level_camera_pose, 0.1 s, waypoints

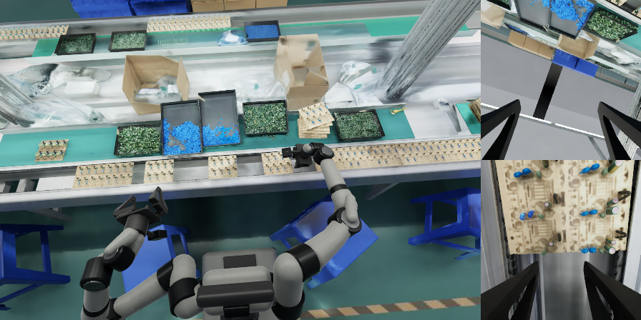R 253 1098 505, -26 97 -2, -7 0 100, 51. L -297 714 222, -7 39 92, -93 32 -21, 89. Camera 1090, -1 90 43, 100 2 0
R563775376474597498493500600051 L426678305493539592407532479089

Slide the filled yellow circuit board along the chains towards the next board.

R562776376474597498493500600052
